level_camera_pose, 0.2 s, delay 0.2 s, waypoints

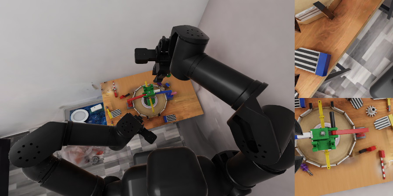R 34 607 308, -21 98 -2, -10 0 99, 31. L -83 836 112, -7 99 14, -63 7 -77, 60. Camera 908, -1 95 31, 100 1 0
R508652327479598498490500599031 L479709278493599514437507423060

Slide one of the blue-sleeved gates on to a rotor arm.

L478709278492599514434505425060
